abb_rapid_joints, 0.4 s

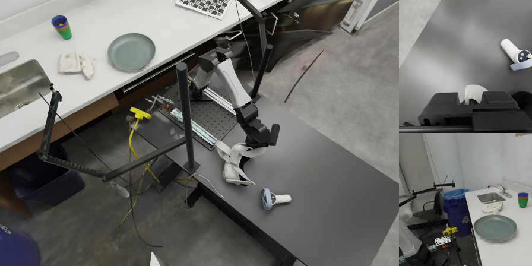R joints 34 107 75 -32 -19 -31, 323 257 -3, 17 51 -84, 94 -34 -2, 12. Camera 869 -22 1208, -45 2 -89, 2 100 2
MoveAbsJ [34.0,106.9,75.4,-31.9,-18.8,-31.3], vmax, fine, tool0;
g_MoveTo 12.0;

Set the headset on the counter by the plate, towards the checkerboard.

MoveAbsJ [34.0,106.9,75.4,-31.9,-18.6,-31.0], vmax, fine, tool0;
g_MoveTo 0.0;
